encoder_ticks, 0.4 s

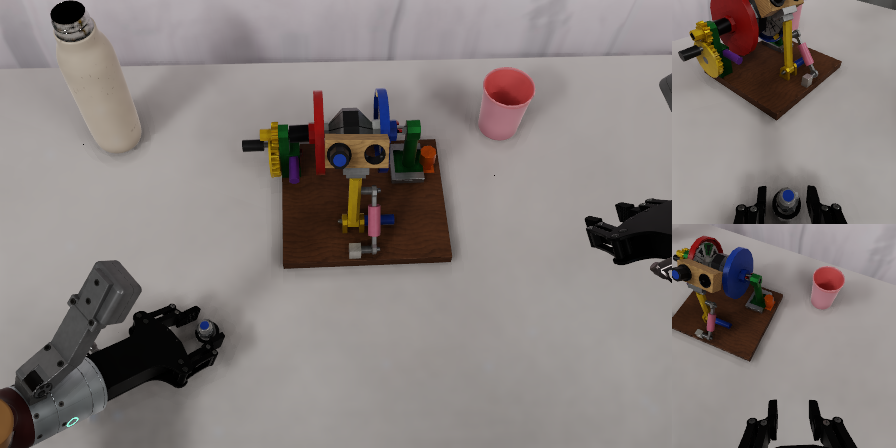R joints 58 68 -55 -112 95 51 -23, 500 -233 201, 62 26 -74, 38 -92 0, 27. L joints -30 63 59 -91 -55 3 -22, 486 169 34, 55 -67 -50, -77 -64 0, 36. Camera 172 42 774, 51 -3 -86, -6 -100 0
2705,2822,1426,771,3127,2630,1784,27,1706,2769,2721,1009,1422,2080,1800,36

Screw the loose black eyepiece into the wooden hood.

2692,2760,1407,747,3159,2612,1675,37,1715,2797,2717,990,1411,2072,1797,37
